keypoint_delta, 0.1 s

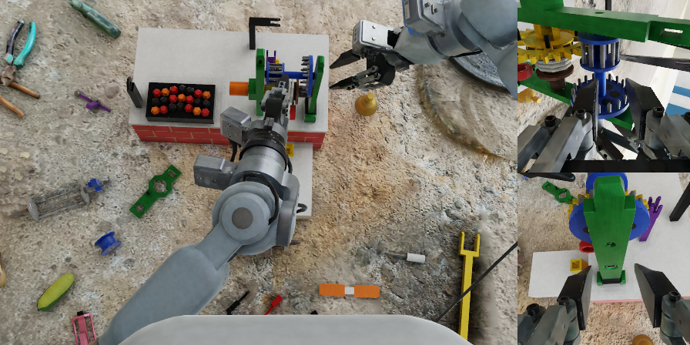R 130 919 417, -64 77 2, 4 0 100, 38. L 42 887 387, 19 50 85, 0 -86 51, 24. Camera 1201, 0 97 26, 100 0 0

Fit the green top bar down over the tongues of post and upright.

R500500500500499495500499504 L503500498502496502502504497
